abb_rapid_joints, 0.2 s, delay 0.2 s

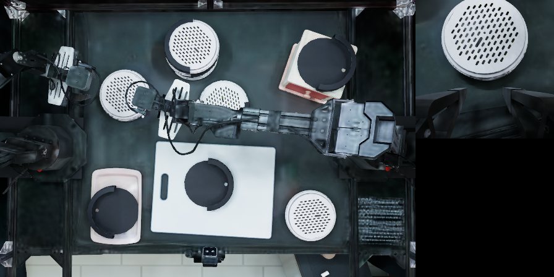R joints -9 35 -15 -9 38 16, 113 132 63, 16 49 -86, -95 30 -1, 5. L joints 77 -18 56 -28 54 107, 179 345 59, -9 -39 -91, -97 23 0, 49. Camera 2 -5 867, 3 1 -100, 0 -100 -1
T_ROB_R: MoveAbsJ [-8.6,34.6,-14.5,-9.4,38.0,15.6], vmax, fine, tool0;
T_ROB_R: g_MoveTo 5.4;
T_ROB_L: MoveAbsJ [77.4,-18.1,56.4,-28.3,54.2,106.6], vmax, fine, tool0;
T_ROB_L: g_MoveTo 49.4;

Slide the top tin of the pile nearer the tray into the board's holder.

T_ROB_R: MoveAbsJ [-10.6,37.4,-18.6,-7.9,36.0,12.6], vmax, fine, tool0;
T_ROB_R: g_MoveTo 3.9;
T_ROB_L: g_MoveTo 50.0;
